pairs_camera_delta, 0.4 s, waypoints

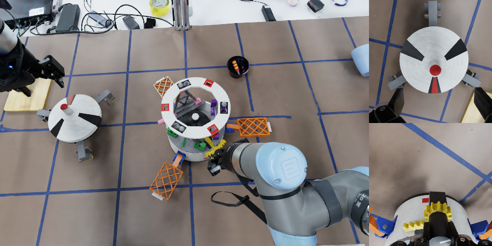R 101 94 699, -22 6 97, -80 55 -22, 27. L -389 -93 670, 4 43 90, -95 29 -10, 88. Camera 803, -4 -42 -91

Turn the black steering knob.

R: position x=-1 y=+1 z=+0 rotation rx=+1.4 ry=+14.6 rz=+31.6 grip=-27 | L: position x=+0 y=+0 z=+0
